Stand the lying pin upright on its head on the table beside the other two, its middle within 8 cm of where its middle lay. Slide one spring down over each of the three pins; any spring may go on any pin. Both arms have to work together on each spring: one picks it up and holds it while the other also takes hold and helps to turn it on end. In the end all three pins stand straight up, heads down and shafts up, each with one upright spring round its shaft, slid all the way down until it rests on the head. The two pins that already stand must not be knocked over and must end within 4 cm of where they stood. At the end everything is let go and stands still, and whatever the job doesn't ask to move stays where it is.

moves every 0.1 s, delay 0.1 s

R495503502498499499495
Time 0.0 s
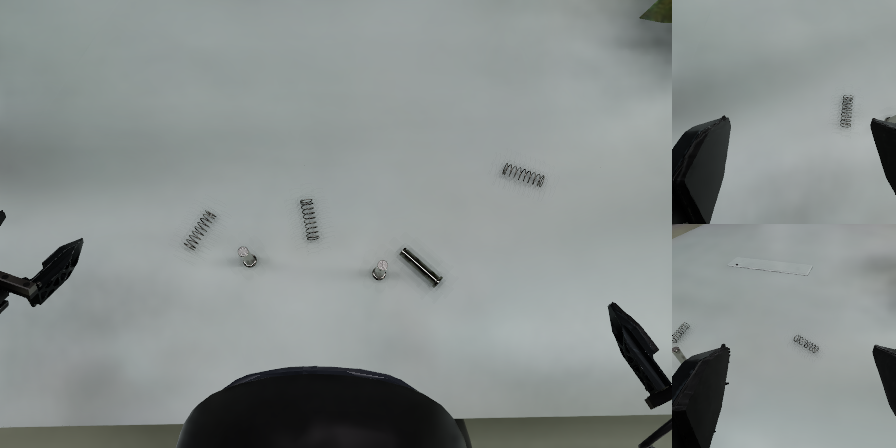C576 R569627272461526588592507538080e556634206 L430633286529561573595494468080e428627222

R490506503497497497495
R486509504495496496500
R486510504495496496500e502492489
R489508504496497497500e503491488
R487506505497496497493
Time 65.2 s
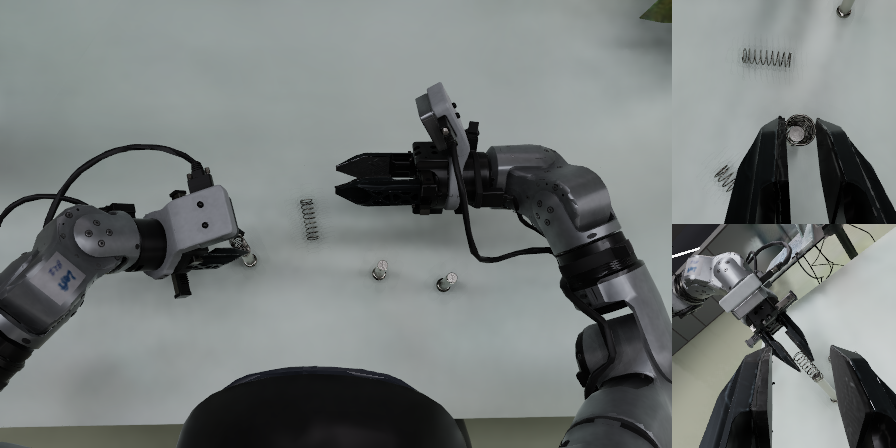C576 R499632298400501499500563578031e563624257 L475654287564575517528498404016e422609241

hold
hold
L499501498499499500490
L499501497498499501490
L499501497
L499501498
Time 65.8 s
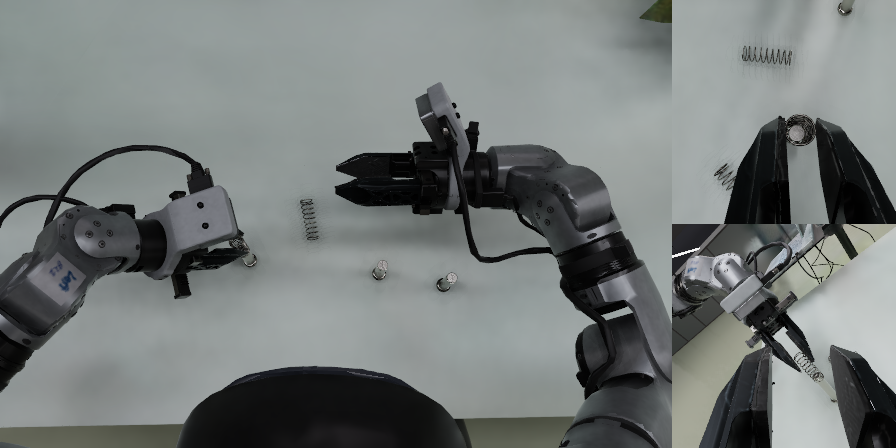C576 R499632298400501499500563578031e563624257 L475655286563576517529498404016e422610241

L500502499
L500504499
L500506499
L500508499
L500507500
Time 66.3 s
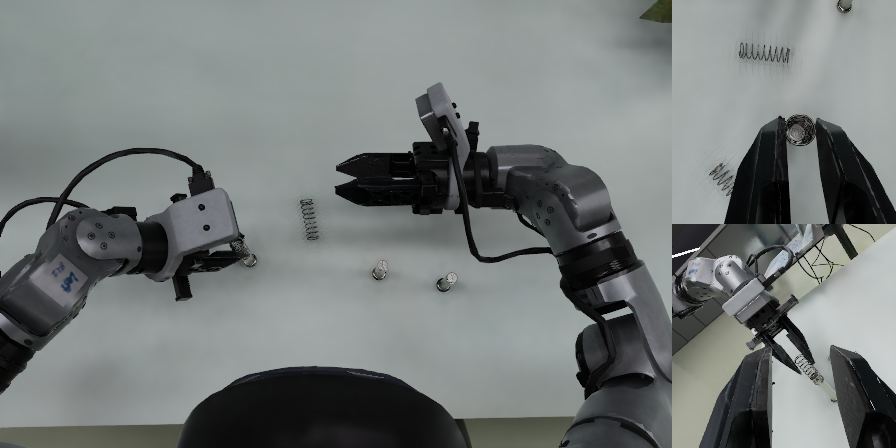C576 R499632298400501499500563578031e563624257 L475656286564575517529498404016e422610240

L500508499
L500508499
L500508499
L500507499
L500508499
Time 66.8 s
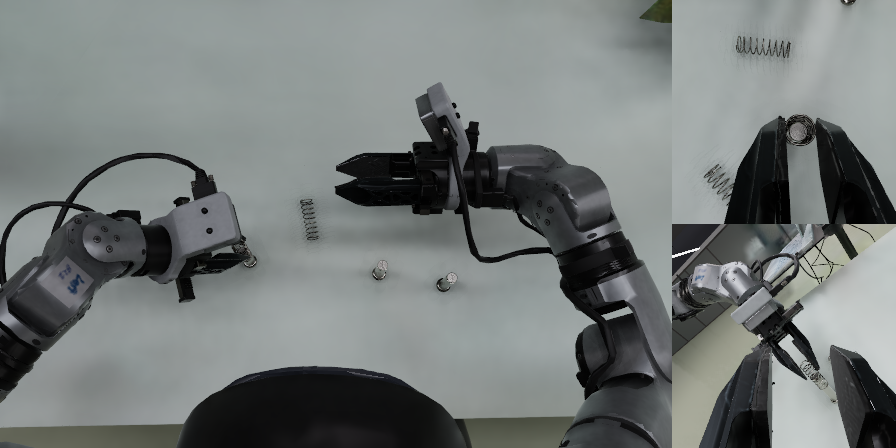C576 R499632298400501499500563578031e563624257 L475659286563575517529498404016e423612240

L500507499
L500508500
L500508499
L500508499
L500507499
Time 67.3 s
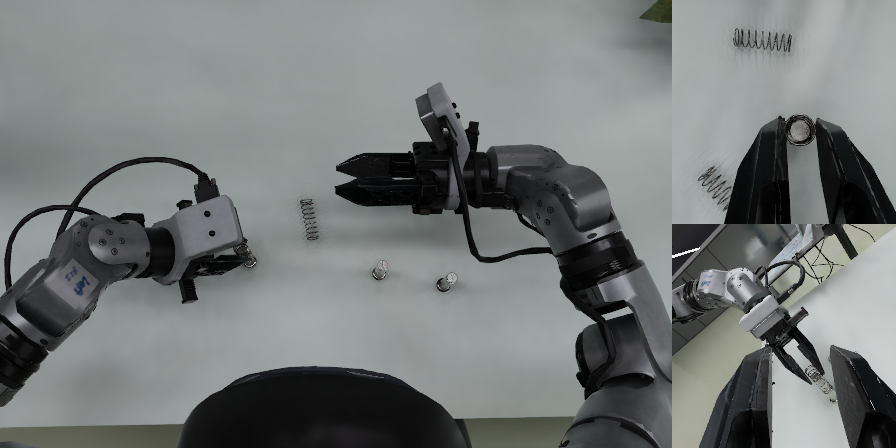C576 R499632298400501499500563578031e563624257 L475662286563575517529498404016e423613240

L500508499
L500507499
L500507499
L500507499
L500508498
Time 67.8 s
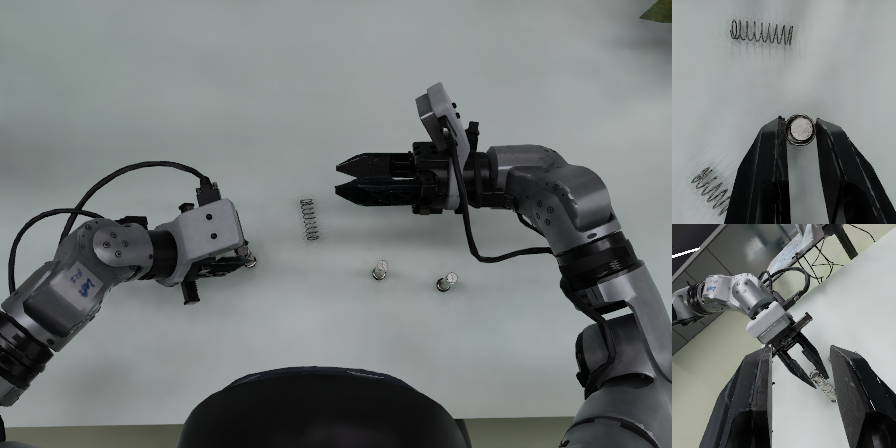C576 R499632298400501499500563578031e563624257 L475665286563575517529498404016e423615240

L500507498
L501505499
L501503499
L500503498
L499503498
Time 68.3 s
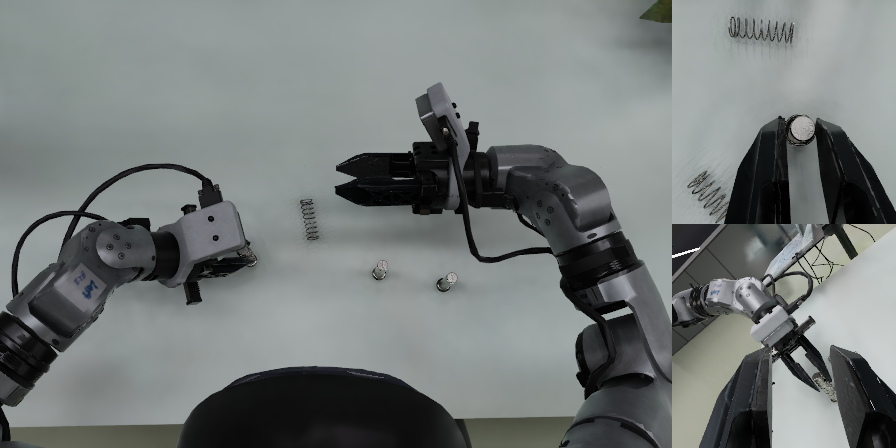C576 R499632298400501499500563578031e563624257 L475666286564575518529498404016e424616240

L499503498
L499503498
L500500500500500500490
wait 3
L500500500500500500517
L500500500500500500517
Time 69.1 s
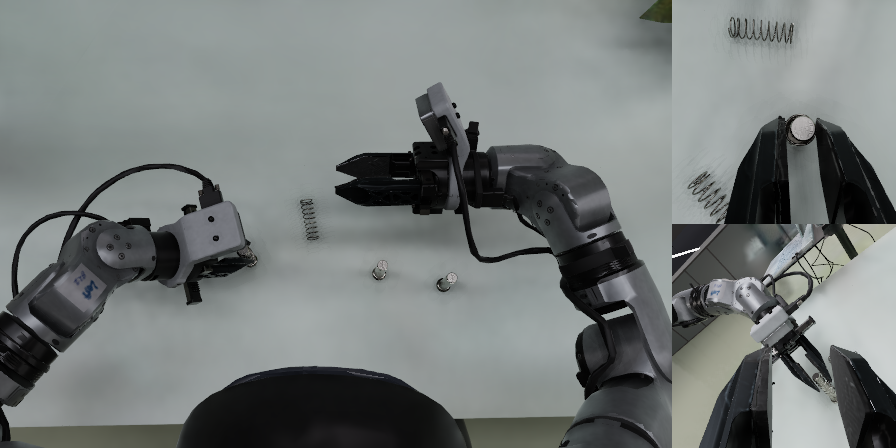C576 R499632298400501499500563578031e563624257 L475666286564575518528498404018e424616240

L500500500500500500513
hold
hold
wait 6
L493485498
L486470496
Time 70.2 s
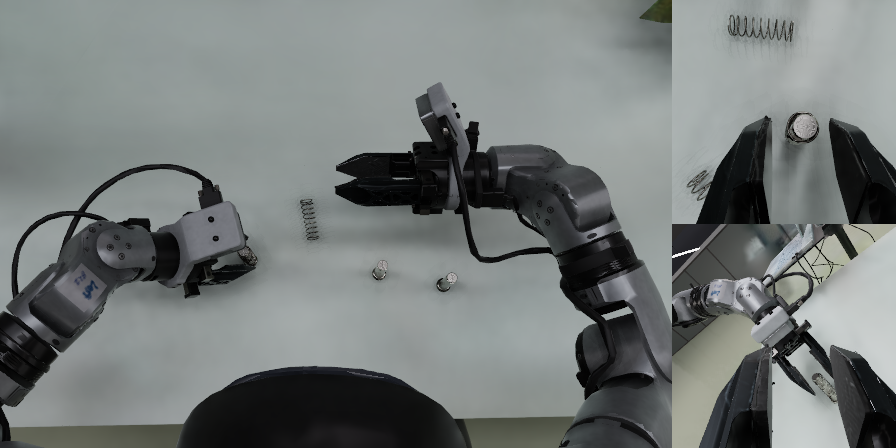C576 R499632298400501499500563578031e563624257 L474665286563576518528499404031e423614239

L482467498500495499500
L485472501500491498500
L487483505501485497500
L487489509502481498500
L488494510502478498506
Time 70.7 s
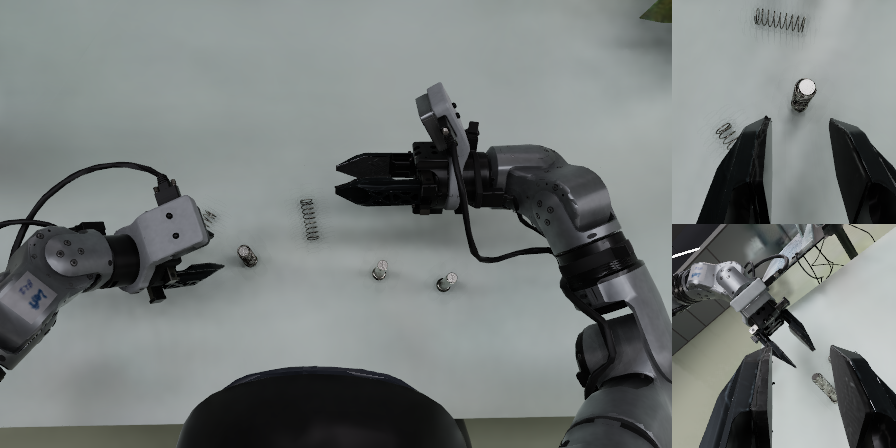C576 R499632298400501499500563578031e563624257 L466657285560576527543498410031e420604234

L488495511502477498506
L486497510501477498506
L486497511502478498500e499498491
L491496509502485499500e499502494
L492495509502487500500
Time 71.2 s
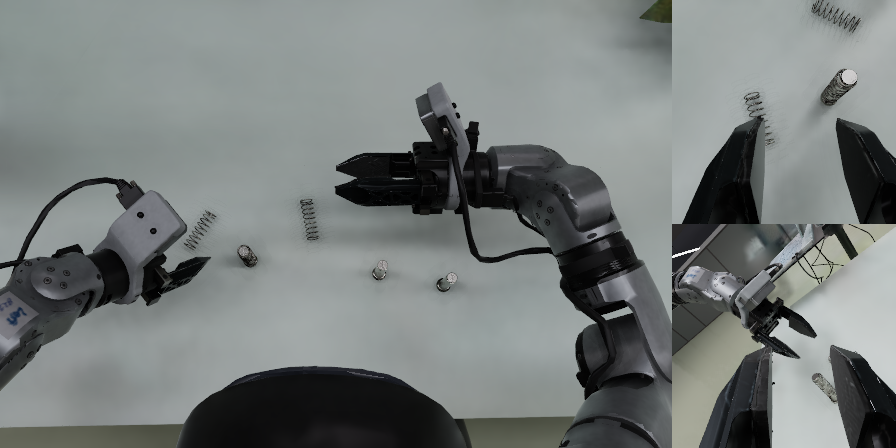C576 R499632298400501499500563578031e563624257 L461657288550574545569498427039e419601231

L490497508501487500500
L490500505500486499500
L493499504500490500500
L494499504500491500500
L493500504500490500500
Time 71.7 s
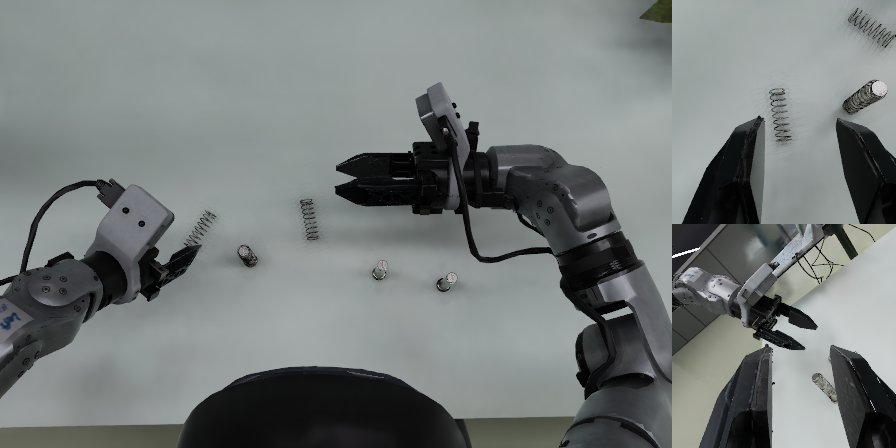C576 R499632298400501499500563578031e563624257 L458656290542574553579500439039e419601229

L491500504500489499500
L492501503500489499500
L494500503500493500500
L497499501500496500500
L498500500
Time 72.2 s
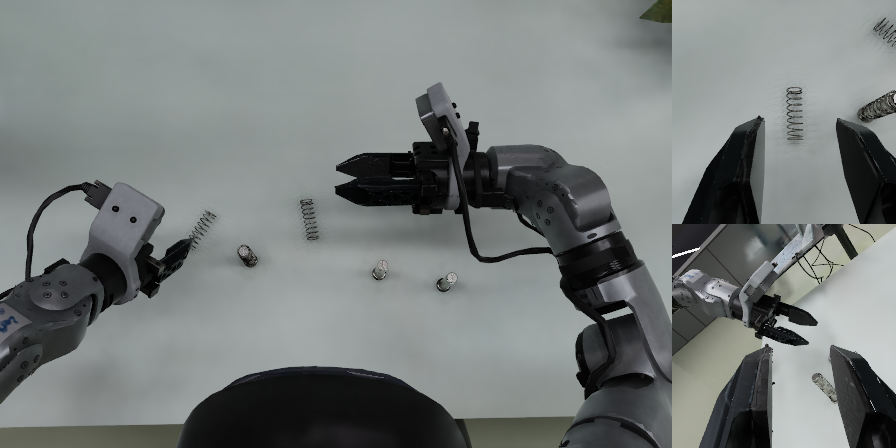C576 R499632298400501499500563578031e563624257 L456656291535573559586499449039e419602228

hold
hold
L498501499
L498501500
hold
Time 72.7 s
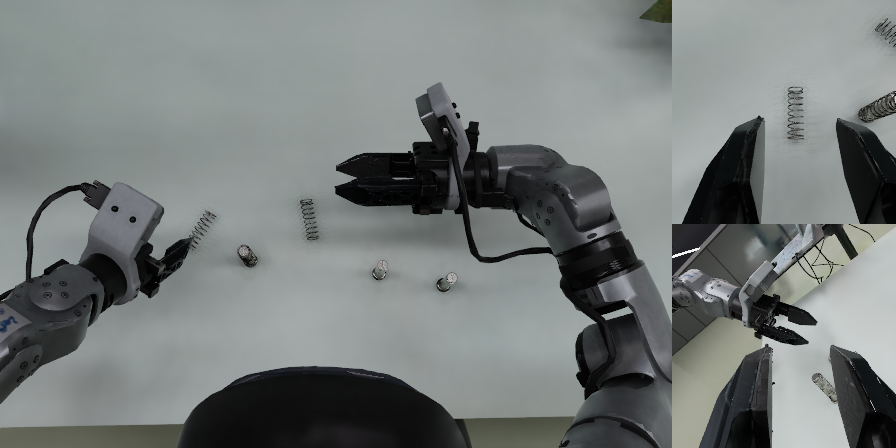C576 R499632298400501499500563578031e563624257 L456656291535573559586499450039e419602228

hold
hold
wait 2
L501509500495500503500
L503516502490501506500
L502528499484500509490
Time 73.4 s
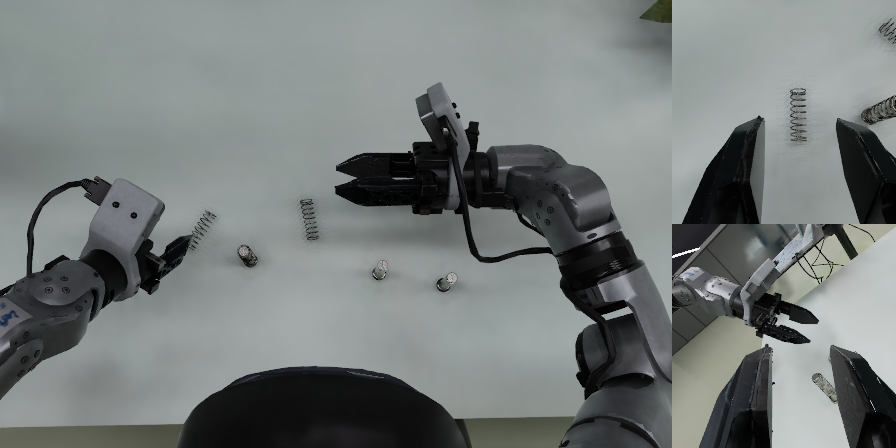C576 R499632298400501499500563578031e563624257 L456655294533574558586501449039e420604231

L500539492479500511490
L498531490484500508494
L497526491490500505500
L496521494496499503500
L499517499
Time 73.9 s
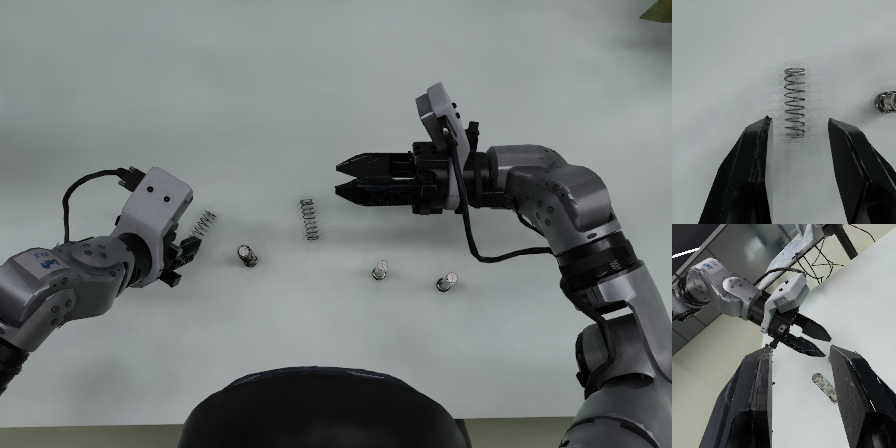C576 R499632298400501499500563578031e563624257 L457667292527587542586498449030e422611239

L499513501
L500510502
L501509502
L501508501
L501508501
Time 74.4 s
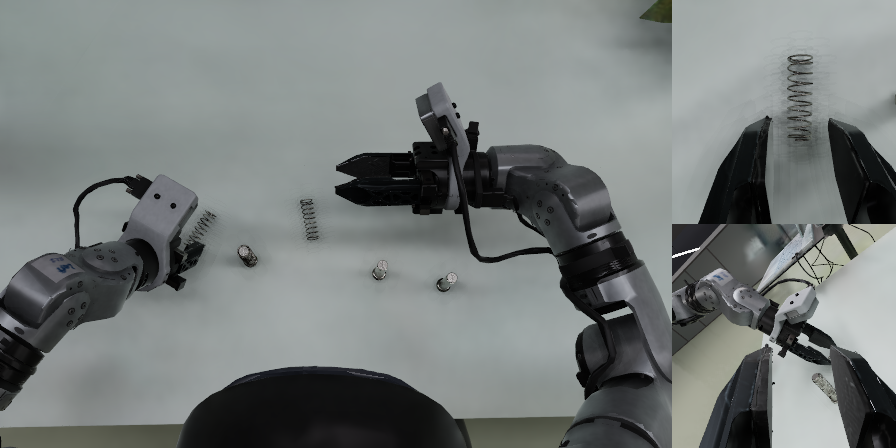C576 R499632298400501499500563578031e563624257 L457672292526587542586499450030e423615239

L501508501
L501506502
L501503501
hold
L502500501
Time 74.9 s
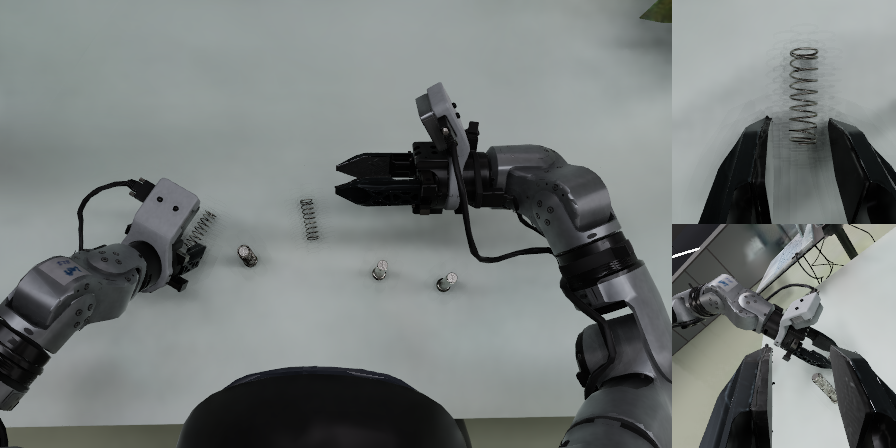C576 R499632298400501499500563578031e563624257 L456674292525587542587499450030e423616239

L502500501
L502500501
L502499501
hold
hold
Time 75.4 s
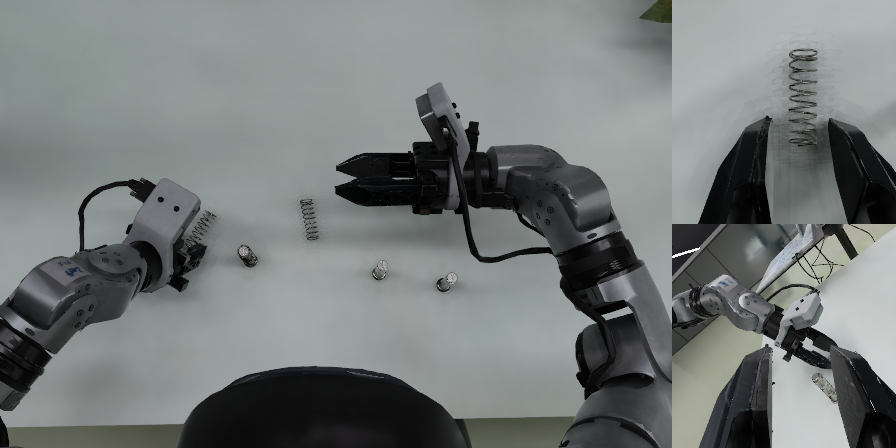C576 R499632298400501499500563578031e563624257 L457674292526587543586499449030e423616239

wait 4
L500500500500500500470
L500500500500500500470
L500500500500500500484
L500500500500500500485
L500500500500500500485
L500494500502500499490
L500488500503500498490
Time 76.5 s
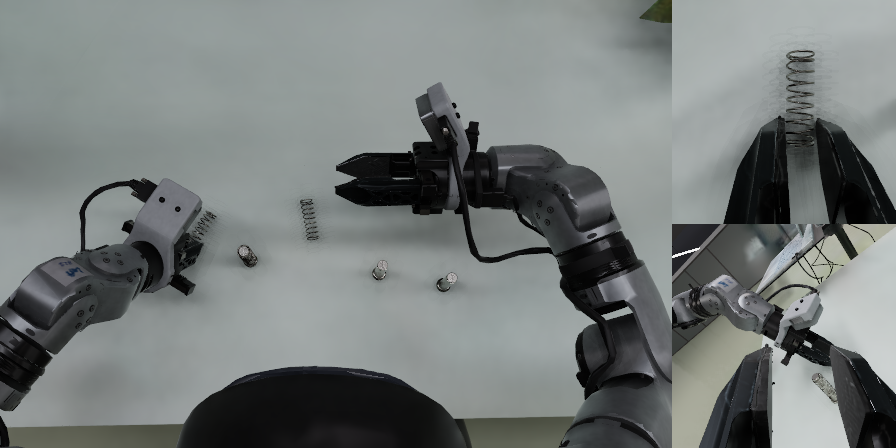C576 R499632298400501499500563578031e563624257 L457674292526587543586499449016e423615238

R500499500 L500483501504500497490
L501480502505500496490
L501481501505500496490
L501482501504500497490
L502482502504500496490
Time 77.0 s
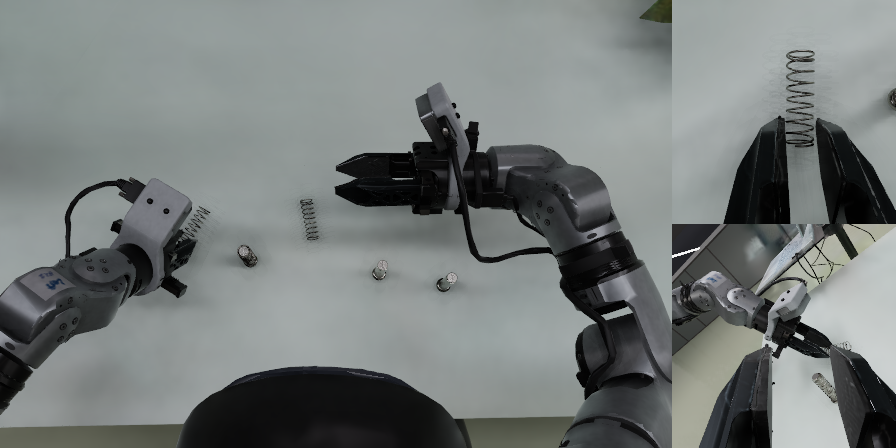C576 R499632298400501499500563578031e563624257 L456667292528583548586501449016e421611235

L502481502504499496490
L502480502505499496490
L502480502505499496490
L502480503505499496490
L502479504505499496490
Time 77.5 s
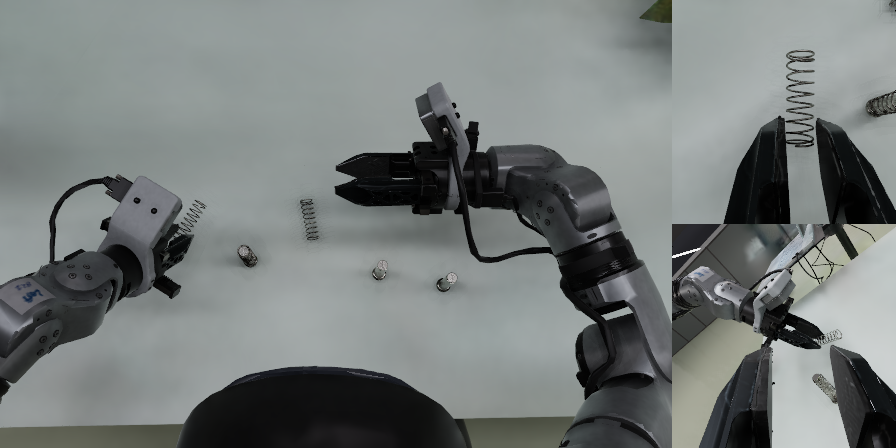C576 R499631298400501499500563578031e563624257 L457660292532579553586500449016e420606233

L502479503505500496490
L502482503505500497490
L506483504505502496490e499496495
L510483504506504495490e500500496
L511485503505505496490
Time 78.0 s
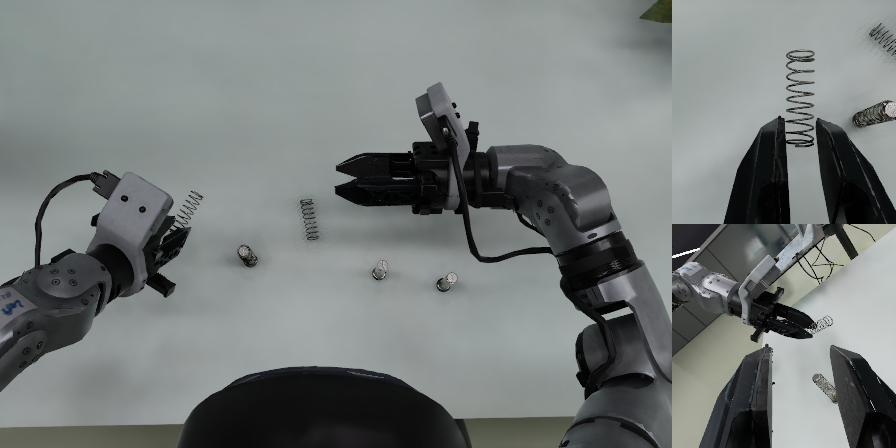C576 R499631298400501499500563578031e563624257 L459653292537573557585498447016e420601231

L511484503506506497490
L510486503505506497490
L510488502505506497490
L512489503505506497490
L513490502505507497490
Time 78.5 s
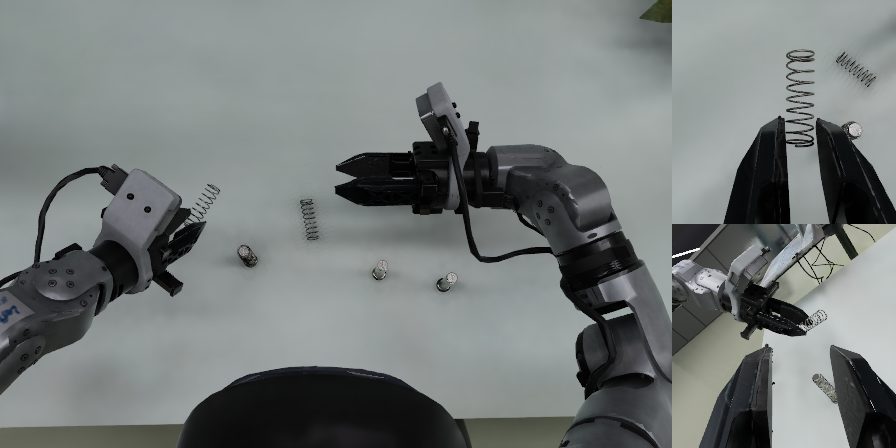C576 R499631298400501499500563578031e563624257 L464648293546567558579498439016e419601230

L514491502504507497490
L513494500503506497490
L513493500503506497490
L513494499503507497490
L514492500504507497490
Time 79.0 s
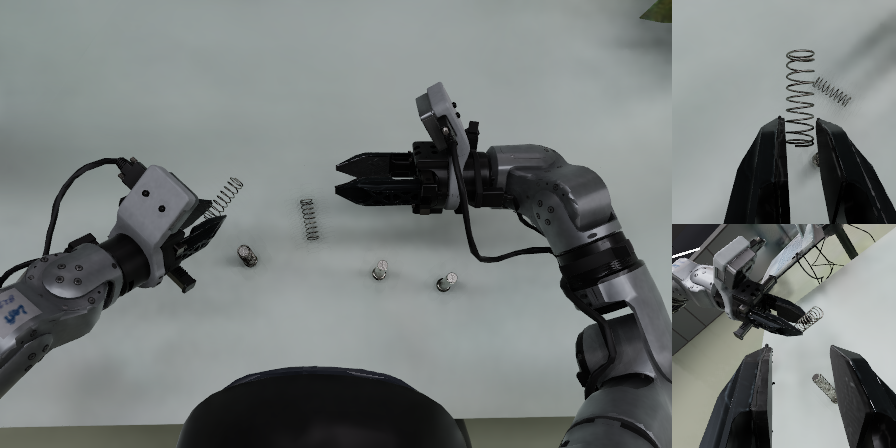C576 R499631298400501499500563578031e563624257 L471644294555561556572499431016e420603232

L514493500503507497490
L513494500503507497490
L512495500502506497490
L510497500502505498490
L509496500502504498490
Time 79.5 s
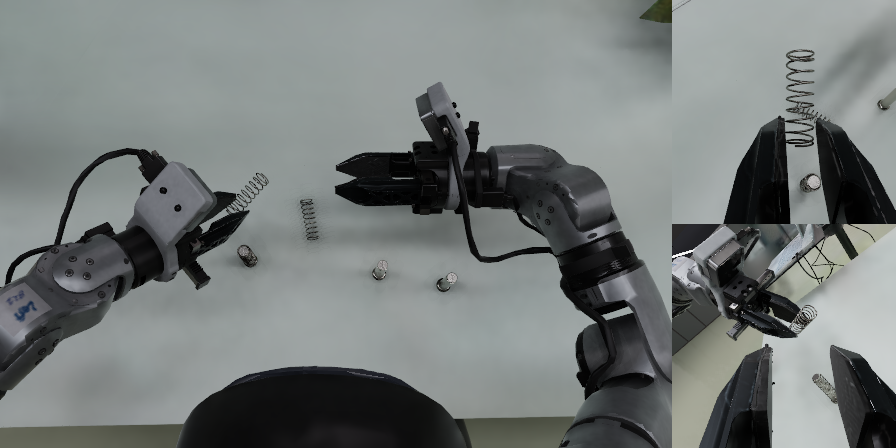C576 R499631298400501499500563578031e563624257 L477640294564555554565499424016e420606234

L507497500502504498490
L507497500502504498490
L507496501502504498490
L506496501501503499490
L505497501501502499490
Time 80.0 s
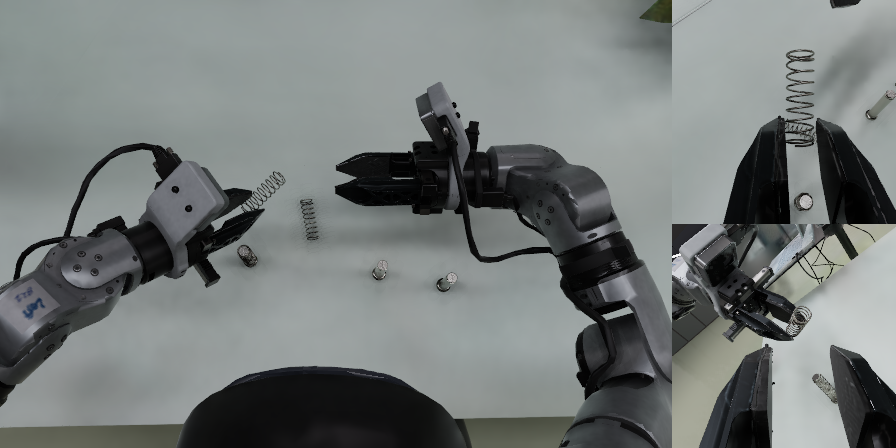C576 R499631298400501499500563578031e563624257 L481638294569551551559500419016e421608235

L504499500501502499490
L504499500
L504498501501502499490
L504497501501502499490
L504499500501502499490
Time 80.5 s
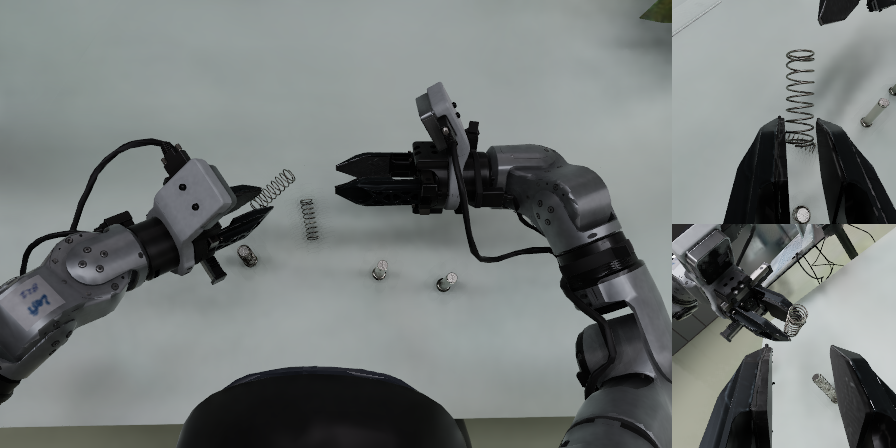C576 R499631298400501499500563578031e563624257 L484637294572549549556501417016e421609236

L503498501501502499490
L504498501501502499490
L504497502501502499490
L504498502501502499490
L503499501501502499490
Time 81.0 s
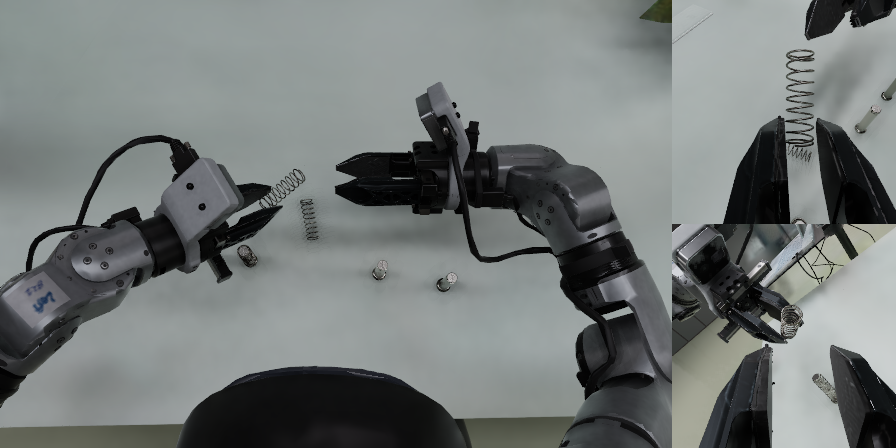C576 R499631298400501499500563578031e563624257 L486636294574547547553502415016e421610238

L502499501
hold
hold
hold
hold
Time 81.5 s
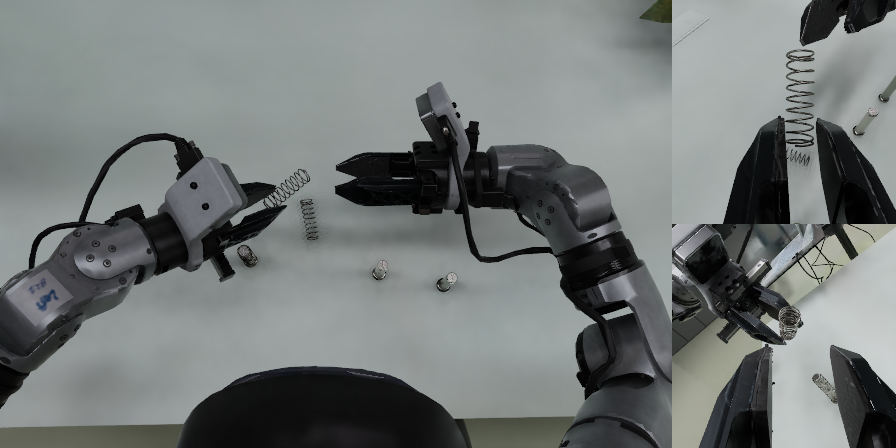C576 R499631298400501499500563578031e563624257 L486636295575547547552502415016e422610238

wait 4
R494499500
R488498499500500499500
R485498498
R484498497
R487498498
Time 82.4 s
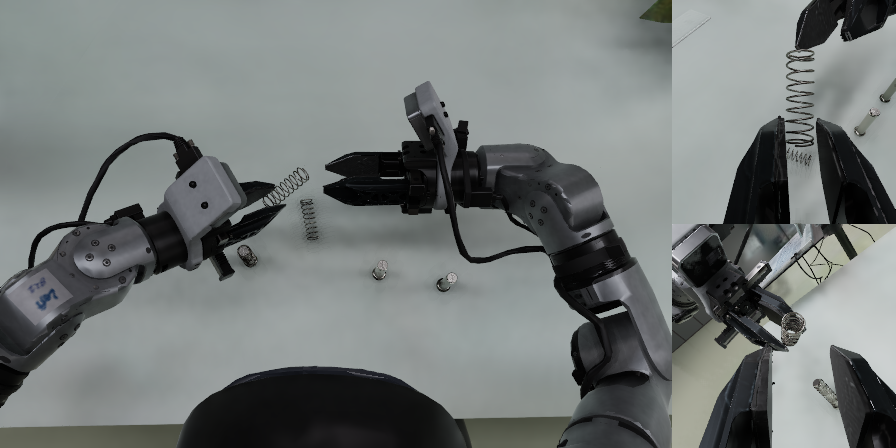C576 R495631298400502500501562578031e562625257 L486636295575547547552502415016e422610238

R488499498
R489499498500500500500
R488500498
R489500498
R490501499
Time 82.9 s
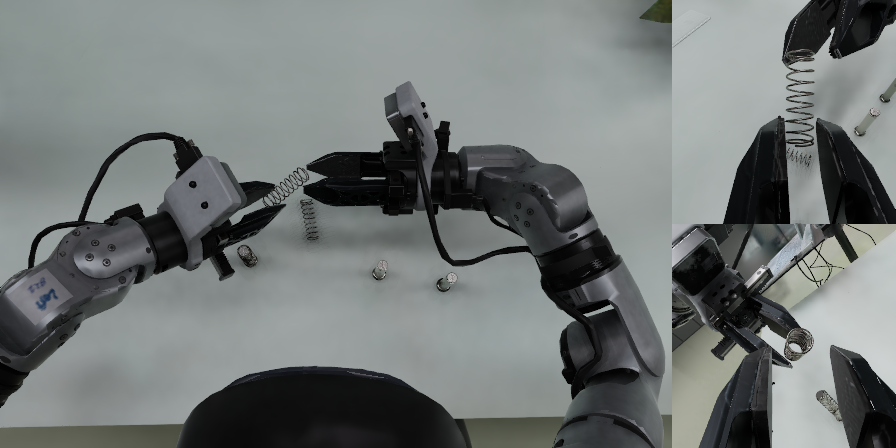C576 R491630297400503501502562579031e560626258 L486636295575547547552502415016e422610238

R491501498
R491501498
R492501498
R492501498
R493501498
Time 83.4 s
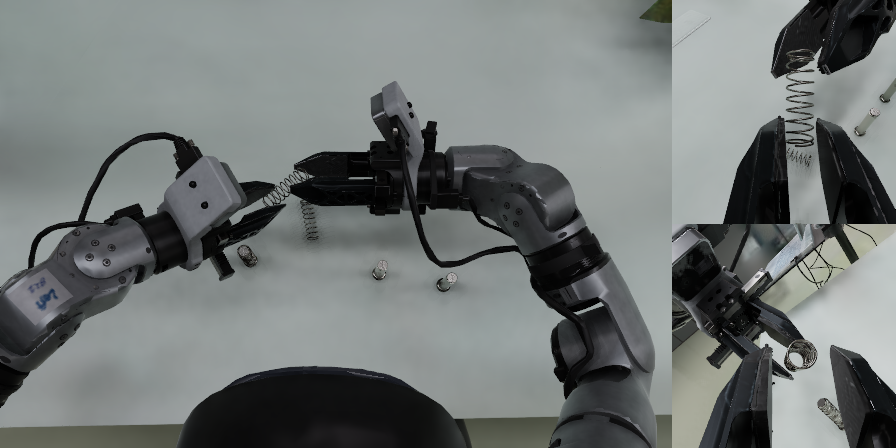C576 R488630297400503501502562579031e558626259 L486636295575547547552502415016e422610238

R494501498
R496502498
R497502498500499499468
R498501498500499499468
R498501498500499500482
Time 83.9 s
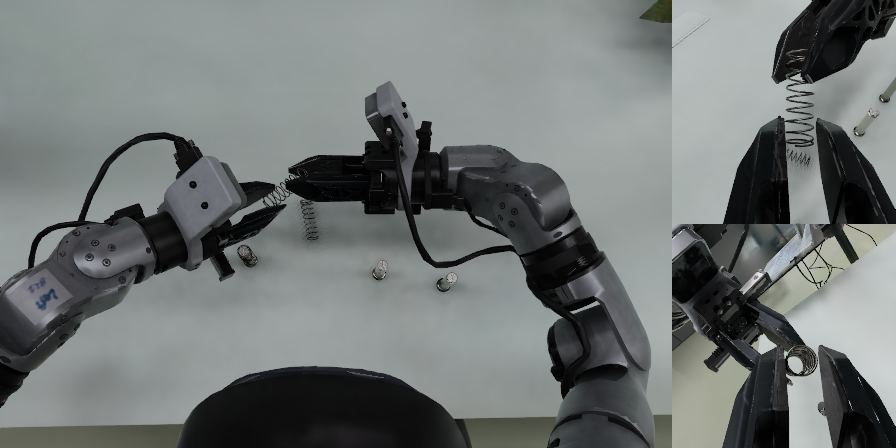C576 R488630297400503501503562579017e558626259 L486636295575547547552502414016e422610238

R498501498500499500484
R498501498500499500484
R498501498500499500484
R498500498502499496490 L500501500502500495490
R498500498504499492490 L501500501505500491490
R497499498507499486490 L502499502509500485490
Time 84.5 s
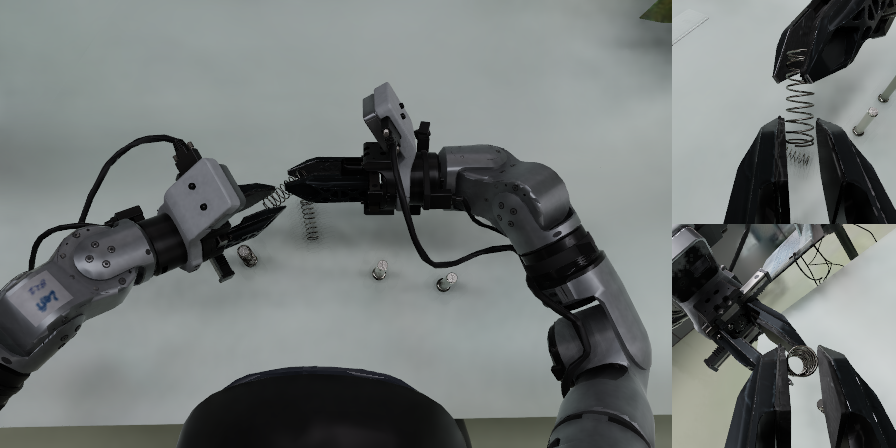C576 R487631297400508500505561579017e558625260 L486637294577543547552500415016e422613236

R498497499510499483490 L502497503511500482490
R497497498511499481490 L502497503512500480490
R498498498511499481490 L501497503513500481490
R498500497510500480490 L502499501512500481490
R499501497509500480490 L502500500512500481490
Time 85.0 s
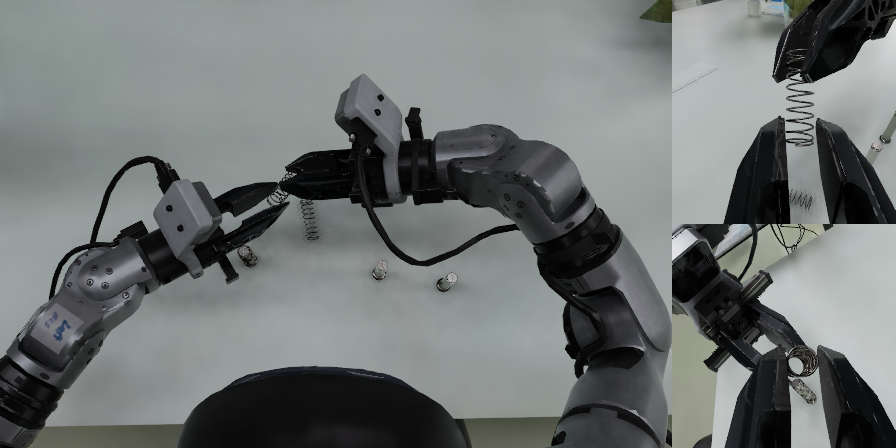C576 R486630297406535504519542589017e559619264 L487636296584510553553500415016e427625230

R500502497509500480490 L503501500512501481490
R500502497509500480490 L502501500512500481490
R500502497508500480490 L503501499511501481490
R500502497508500480490 L503501499511501481490
R501503498504500487490 L502502499507501488490
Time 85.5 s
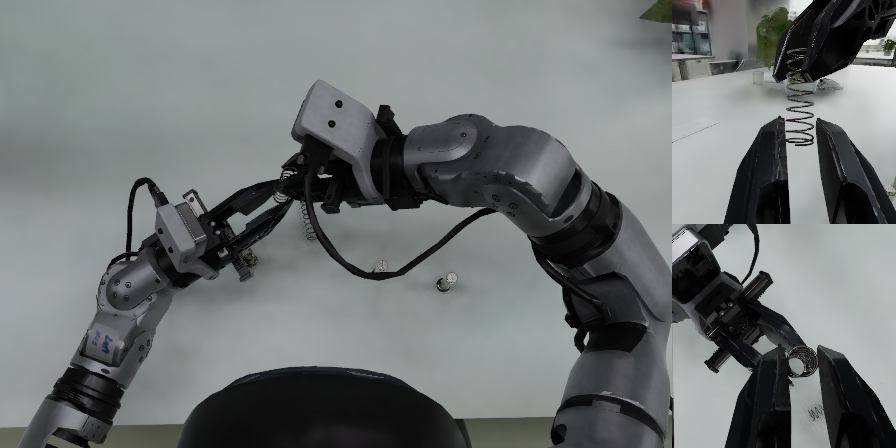C576 R486630297421560512528518594017e556612269 L489635297582474551553500415016e437636229

R502503497501500494490 L501503498502500495490
R502501499 L501501498
R502501500 L501500498
R502501500
R502500500
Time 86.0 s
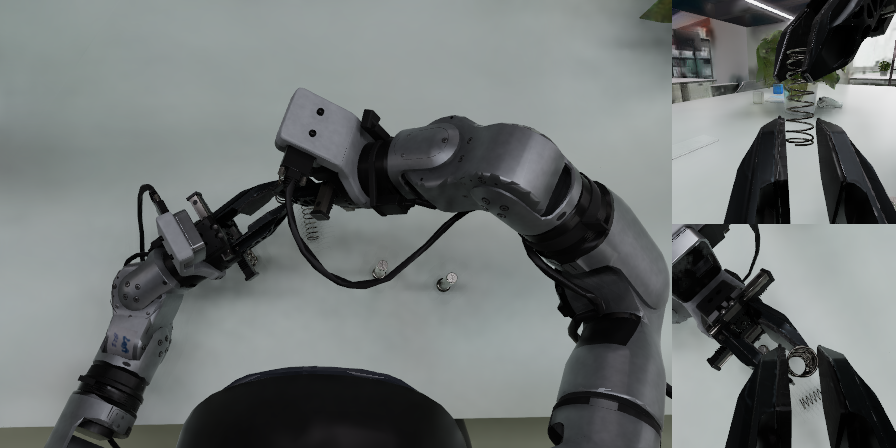C576 R486630296424564513528515595016e555610271 L489636296581470550553501415016e440639230

R502500501
R502500501
hold
hold
hold
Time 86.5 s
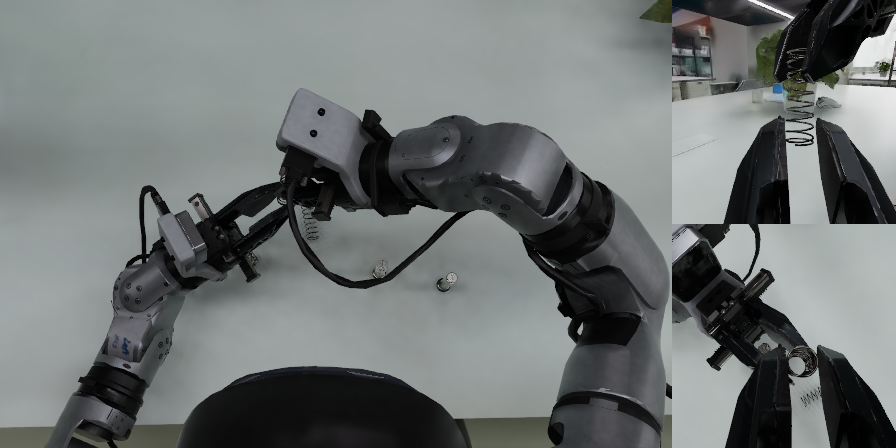C576 R486630296424564512528515595016e555610271 L489636296581470550553500415016e440639229

hold
L500500501500500500517
L500500501500500500517
L500500500501500500513
L501501498
L502500498
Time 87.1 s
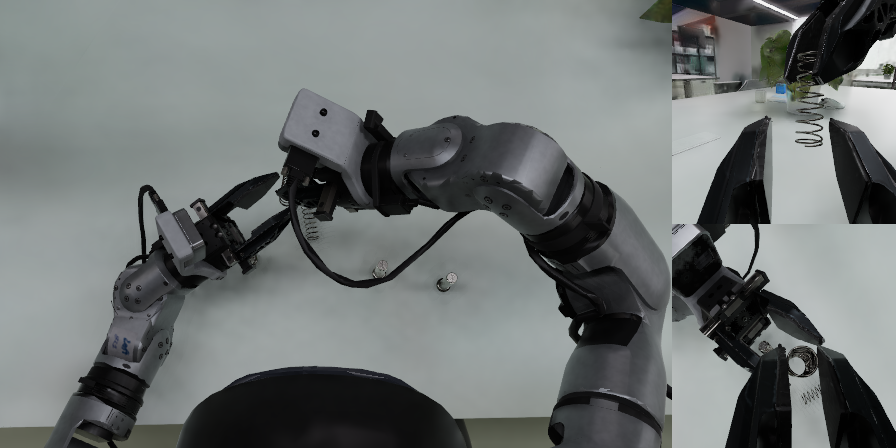C576 R486631296424564512529516595016e555610271 L488636297580470552554498416031e440639229

L502500499
hold
R503503498501499499490 L496501497
R506506494501498498490 L490503495
R508509491502496497490 L485504493
